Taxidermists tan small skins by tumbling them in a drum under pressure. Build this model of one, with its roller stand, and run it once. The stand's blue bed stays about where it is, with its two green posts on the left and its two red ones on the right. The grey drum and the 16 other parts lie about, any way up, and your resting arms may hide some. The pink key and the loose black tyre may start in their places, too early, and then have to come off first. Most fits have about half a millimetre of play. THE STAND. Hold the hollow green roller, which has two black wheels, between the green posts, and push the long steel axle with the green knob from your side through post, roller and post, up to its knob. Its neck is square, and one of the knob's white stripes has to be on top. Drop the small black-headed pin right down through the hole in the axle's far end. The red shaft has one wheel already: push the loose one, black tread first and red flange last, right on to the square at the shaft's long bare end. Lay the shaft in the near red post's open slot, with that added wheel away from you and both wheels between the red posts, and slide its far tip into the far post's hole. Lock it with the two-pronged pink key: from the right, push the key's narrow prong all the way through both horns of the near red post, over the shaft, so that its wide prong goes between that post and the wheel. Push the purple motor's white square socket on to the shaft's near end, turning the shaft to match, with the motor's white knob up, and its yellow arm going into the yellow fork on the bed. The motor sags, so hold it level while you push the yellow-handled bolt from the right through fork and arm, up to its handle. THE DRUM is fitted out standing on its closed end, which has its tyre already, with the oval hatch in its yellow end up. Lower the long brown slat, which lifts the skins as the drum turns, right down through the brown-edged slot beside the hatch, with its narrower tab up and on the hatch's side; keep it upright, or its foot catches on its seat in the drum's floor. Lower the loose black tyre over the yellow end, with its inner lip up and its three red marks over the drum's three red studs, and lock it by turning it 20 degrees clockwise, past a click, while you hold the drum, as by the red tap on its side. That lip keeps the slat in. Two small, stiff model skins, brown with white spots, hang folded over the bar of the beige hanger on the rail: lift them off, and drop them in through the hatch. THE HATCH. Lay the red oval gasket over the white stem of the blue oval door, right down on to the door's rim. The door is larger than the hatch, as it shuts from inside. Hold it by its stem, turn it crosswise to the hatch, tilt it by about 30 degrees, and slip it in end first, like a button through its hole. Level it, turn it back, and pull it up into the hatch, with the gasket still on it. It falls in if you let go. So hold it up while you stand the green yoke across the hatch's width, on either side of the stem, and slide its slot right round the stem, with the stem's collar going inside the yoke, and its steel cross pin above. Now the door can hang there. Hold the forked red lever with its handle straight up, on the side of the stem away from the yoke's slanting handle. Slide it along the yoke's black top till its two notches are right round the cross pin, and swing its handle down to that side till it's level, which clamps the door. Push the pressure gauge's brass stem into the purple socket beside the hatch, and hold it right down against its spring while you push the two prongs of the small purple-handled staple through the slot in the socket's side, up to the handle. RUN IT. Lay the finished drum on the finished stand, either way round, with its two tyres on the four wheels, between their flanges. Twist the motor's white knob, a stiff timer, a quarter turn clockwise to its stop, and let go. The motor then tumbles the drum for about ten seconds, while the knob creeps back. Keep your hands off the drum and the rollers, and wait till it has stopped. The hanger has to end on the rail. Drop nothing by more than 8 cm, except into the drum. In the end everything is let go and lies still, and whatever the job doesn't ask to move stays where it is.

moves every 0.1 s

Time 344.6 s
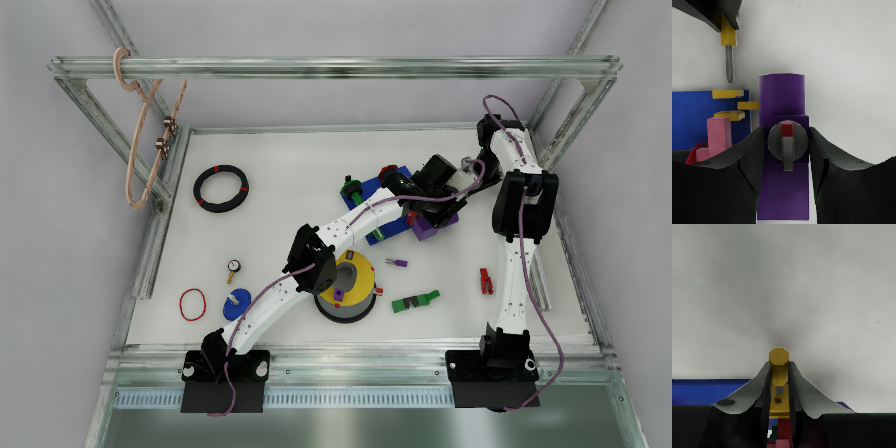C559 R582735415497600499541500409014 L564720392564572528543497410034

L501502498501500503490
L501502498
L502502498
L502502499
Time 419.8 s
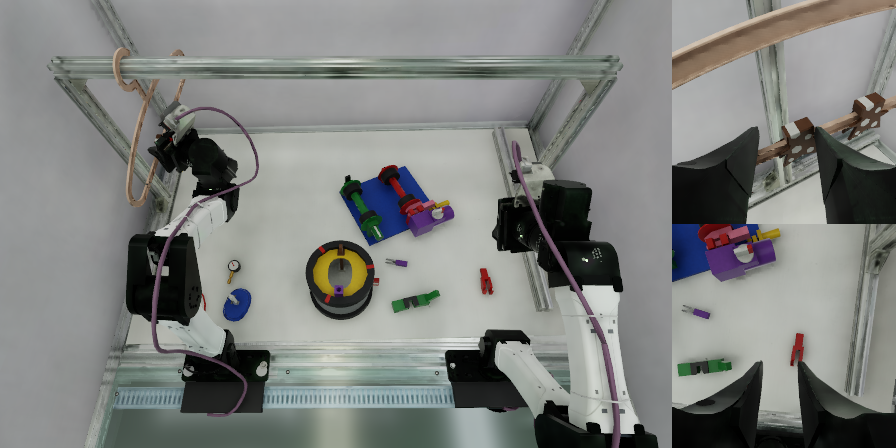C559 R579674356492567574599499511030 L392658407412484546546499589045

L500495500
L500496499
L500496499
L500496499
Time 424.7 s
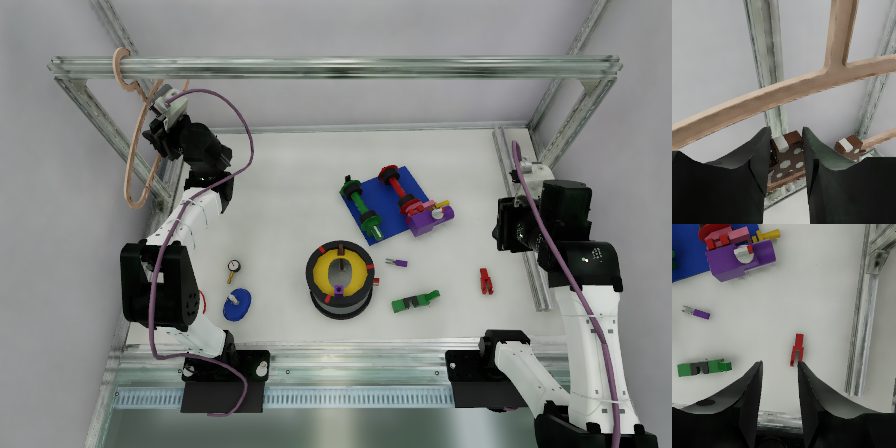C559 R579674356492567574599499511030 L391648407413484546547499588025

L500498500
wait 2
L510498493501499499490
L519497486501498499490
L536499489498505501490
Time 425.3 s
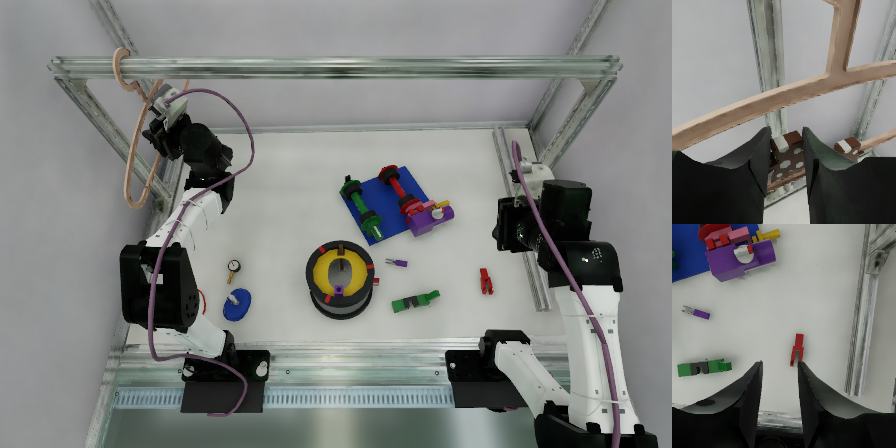C559 R579674356492567574599499511030 L394646406413483546547497588025

L549503493494511503490
L566515502487525504490
L579523511483536505490
L591531508480546503490
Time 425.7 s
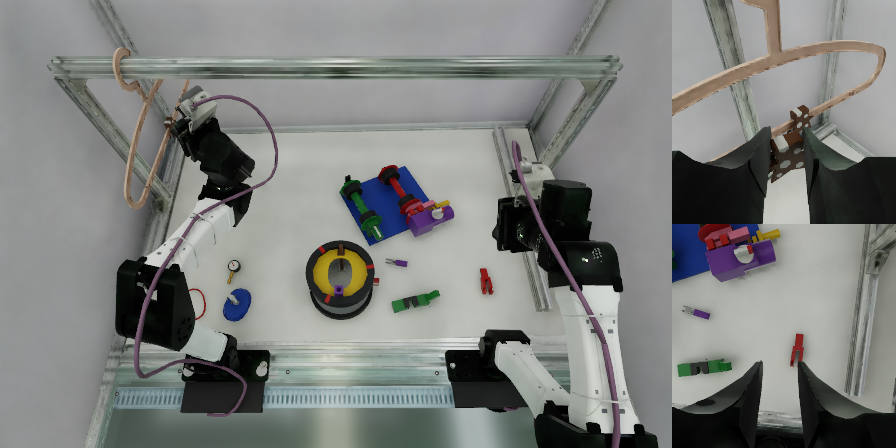C559 R579674356492567574599499511030 L413643406427484566567500574025

L599537503479551501490
L600548489477551497490
L599556479476550495490
L593565466474547493490
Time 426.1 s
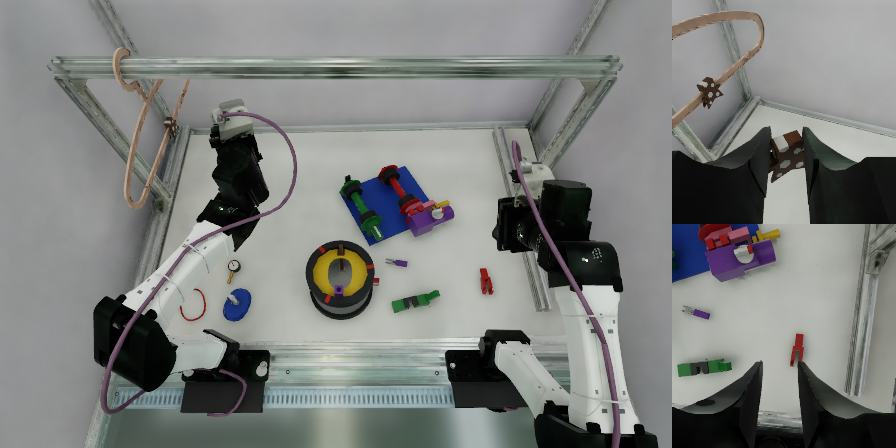C559 R579674356492567574599499511030 L441647402468495595595504532025

L587569457472544492490
L578571447470541492490
L572571441470538492490
L565572435468536492490
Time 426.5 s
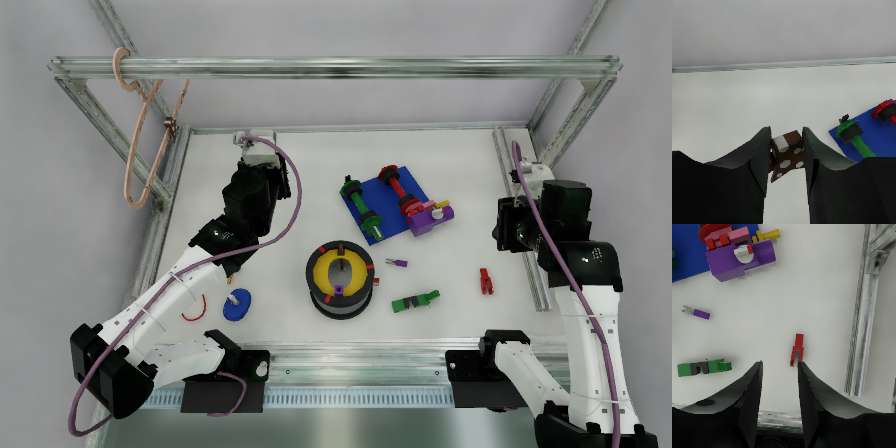C559 R579674356492567574599499511030 L465659387511516598599495490025

L560573432467534492490
L556570432467531492490
L554568433467529492490
L554568443469526493490
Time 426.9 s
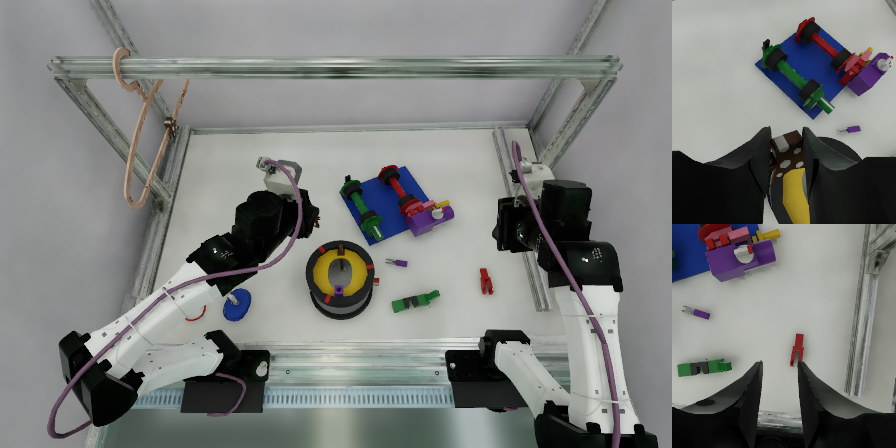C559 R579674356492567574599499511030 L482673368544538582590478462025

L554568453471523494490
L546565466476517496490
L539562475481512498490
L525553488490506498490
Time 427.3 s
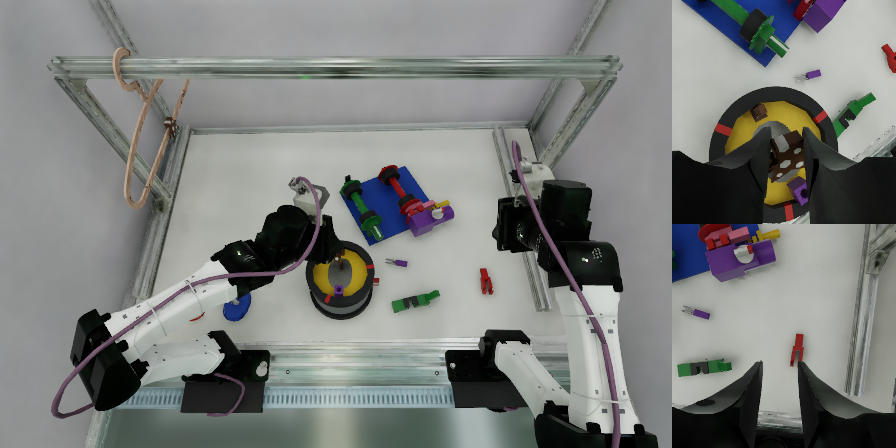C559 R579674356492567574599499511030 L494690358558553562581465454025

L516546498497502498490
L506546501499500501490
L501546499498500503490
L500534499499500503490
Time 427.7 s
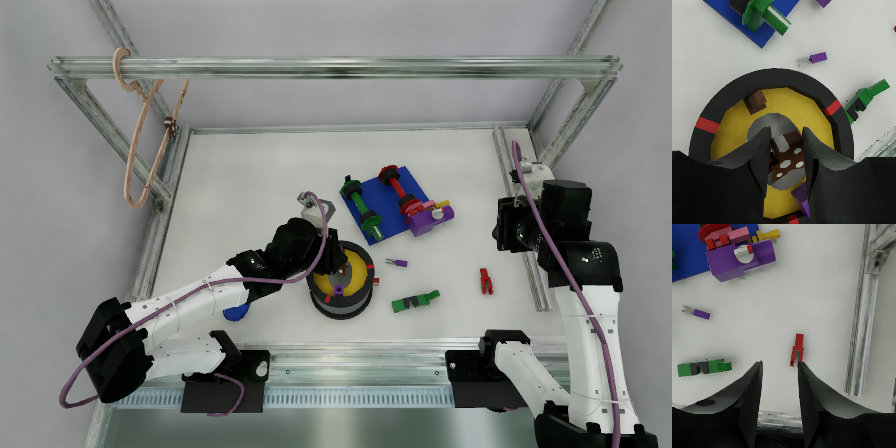C559 R579674356492567574599499511030 L496702356558556559581464454025

L501522500
L503513501
L503511501
L501512500
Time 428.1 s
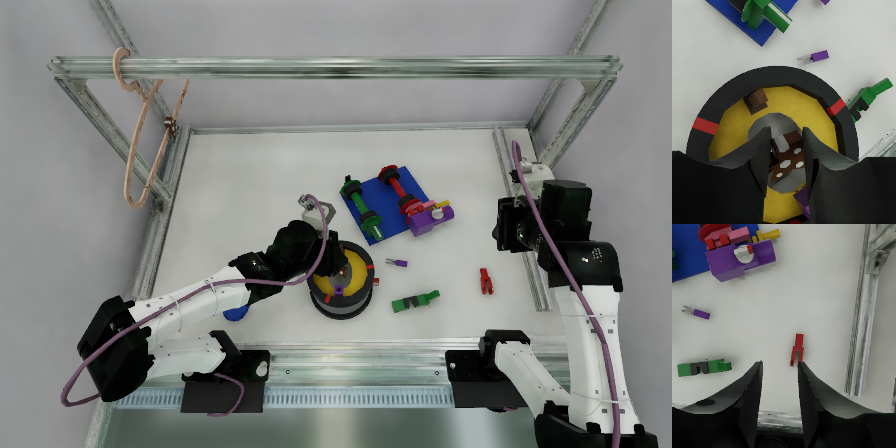C559 R579674356492567574599499511030 L496703356559555559581463454025

L500514499
L499513500
L499509500
L500503500
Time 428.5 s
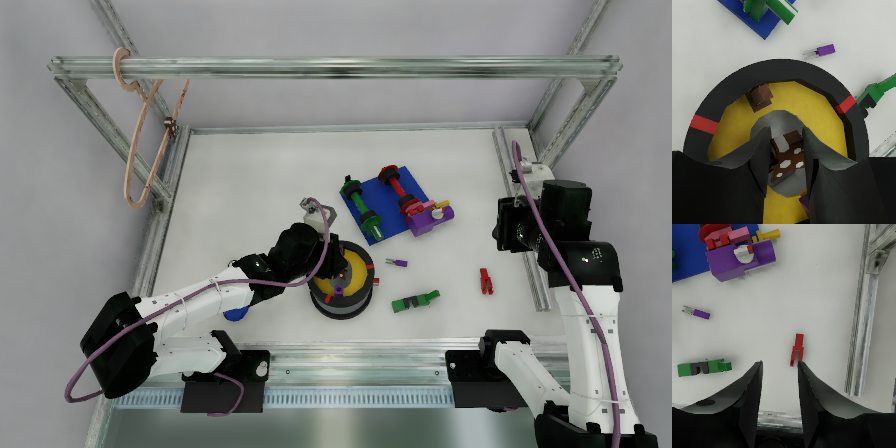C559 R579674356492567574599499511030 L496707356558557558581464454025

hold
hold
hold
hold
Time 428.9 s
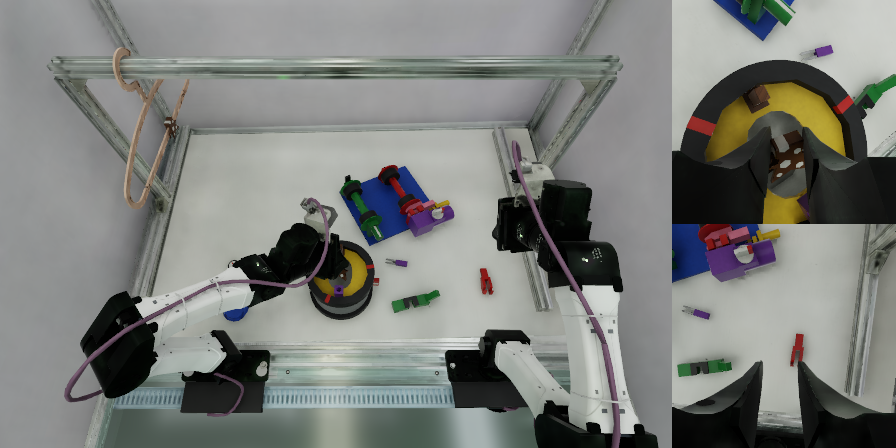C559 R579674356492567574599499511030 L496707356558557558581464454025

hold
hold
hold
hold
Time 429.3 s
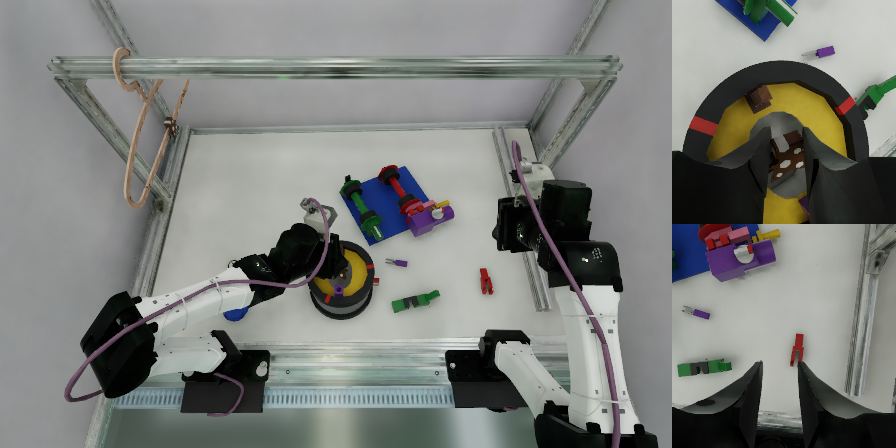C559 R579674356492567574599499511030 L496707356558557559581464454025

L500500500500500500515
L500500500500500500515
L500500500500500500513
hold
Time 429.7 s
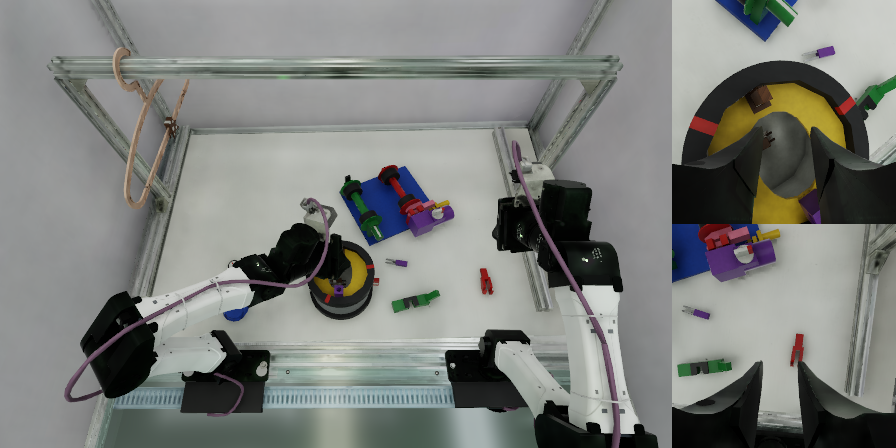C559 R579674356492567574599499511030 L496707356558557559581464454038

hold
hold
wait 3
L496493498499500503500
L493486497498499505500
